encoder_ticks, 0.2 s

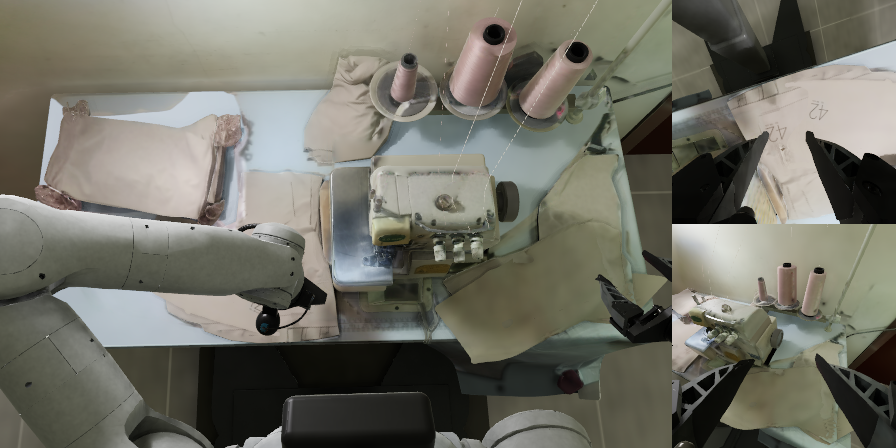R joints -131 -63 167 -128 15 49 83, 256 -407 280, 74 31 -59, 37 -93 -3, 82. L joints 160 56 -135 -127 18 -14 -52, 255 99 84, 0 0 -100, 28 96 0, 52. Camera 110 14 1064, 27 -1 -96, -2 -100 0
562,1335,3944,595,2217,2606,2989,82,3870,2681,513,600,2250,1886,1456,52

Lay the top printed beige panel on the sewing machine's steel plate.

562,1335,3944,595,2217,2606,2989,82,3898,2696,522,623,2271,1895,1470,52
